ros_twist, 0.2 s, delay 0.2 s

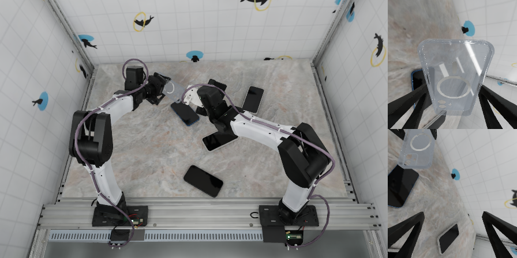R 426 -25 193, 88 15 -46, 48 -40 78, 93. L 507 151 133, 63 -53 -57, 39 -41 82, 75. Camera -163 -14 951, 49 5 -87, 1 -100 -5

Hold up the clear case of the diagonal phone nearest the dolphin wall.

right_twist: {linear: {x: 0.053, y: -0.089, z: -0.054}, angular: {x: 0.44, y: 0.23, z: -0.51}}
right_gripper: {position: 0.093}
left_twist: {linear: {x: -0.057, y: 0.032, z: -0.029}, angular: {x: 0.57, y: 0.19, z: -0.39}}
left_gripper: {position: 0.034}
